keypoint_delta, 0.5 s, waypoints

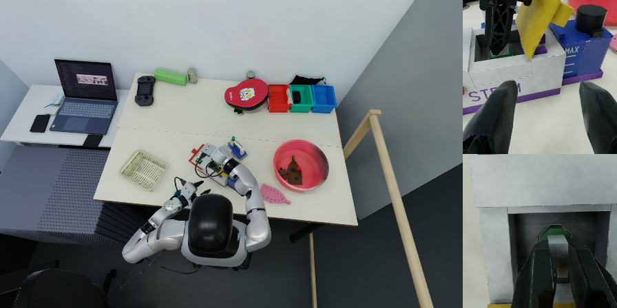R -52 1009 480, -23 96 17, 57 0 82, 12. L -95 973 357, 73 25 64, 66 -1 -75, 42. Camera 1083, 2 88 47, 100 -2 0

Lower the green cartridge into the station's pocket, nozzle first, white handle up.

R500504500506500511492500492 L500500500503500497497500503
